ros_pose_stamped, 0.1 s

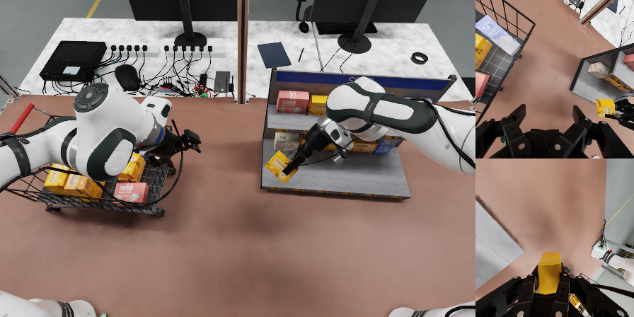R 449 -149 238, -36 56 -75, -72 34 60, 34. L 422 170 340, 24 -31 -92, 33 -86 38, 89. Camera -6 10 1011, 54 1 -84, 2 -100 0
right_pose: {position: {x: 0.4487, y: -0.1494, z: 0.2377}, orientation: {x: 0.451, y: -0.818, z: -0.355, w: 0.022}}
right_gripper: {position: 0.0341}
left_pose: {position: {x: 0.4218, y: 0.1697, z: 0.3405}, orientation: {x: 0.961, y: 0.190, z: 0.090, w: 0.180}}
left_gripper: {position: 0.0891}

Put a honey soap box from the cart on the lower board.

right_pose: {position: {x: 0.4510, y: -0.1973, z: 0.2286}, orientation: {x: 0.493, y: -0.821, z: -0.286, w: 0.007}}
right_gripper: {position: 0.0000}
left_pose: {position: {x: 0.4054, y: 0.2167, z: 0.3326}, orientation: {x: 0.968, y: 0.173, z: 0.085, w: 0.161}}
left_gripper: {position: 0.0890}
